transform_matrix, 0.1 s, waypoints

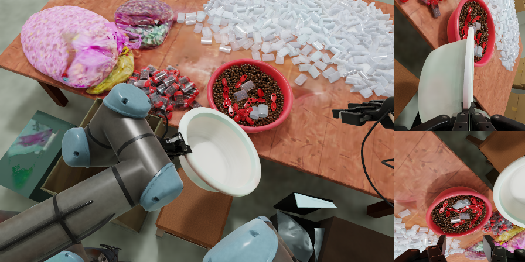R 447 -405 388, 48 43 -77, -48 86 18, 56. L 330 9 315, 31 -66 -69, 31 -62 72, 3. Camera 51 -22 1014, 44 1 -90, 6 -100 2
right matrix: -0.735 -0.484 0.475 0.447 -0.289 0.857 0.426 -0.405 -0.614 0.175 -0.770 0.388; gripper: 0.056
left matrix: 0.900 0.310 0.305 0.330 0.435 -0.618 -0.655 0.009 -0.015 0.723 -0.691 0.315; gripper: 0.003

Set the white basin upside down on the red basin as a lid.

right matrix: -0.703 -0.487 0.518 0.447 -0.270 0.857 0.439 -0.417 -0.658 0.169 -0.734 0.397
left matrix: 0.894 0.346 0.283 0.330 0.447 -0.679 -0.583 0.012 -0.009 0.648 -0.762 0.327; gripper: 0.000
